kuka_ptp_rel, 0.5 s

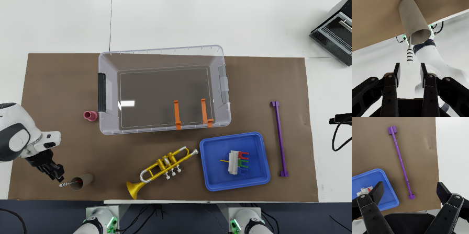R joints -11 -2 -11 -102 -1 101 -9, 518 -604 303, 0 0 -100, -19 -98 0, 89. L joints 18 -4 -11 -122 3 73 27, 295 483 186, -74 -7 -67, -17 -94 29, 36. Camera 460 4 891, 13 -1 -99, 1 -100 1

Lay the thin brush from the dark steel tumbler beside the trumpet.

L: PTP_REL {A1 0.07, A2 -0.56, A3 0.04, A4 -1.43, A5 0.00, A6 0.87, A7 0.12}
L: GRIP(36.0)
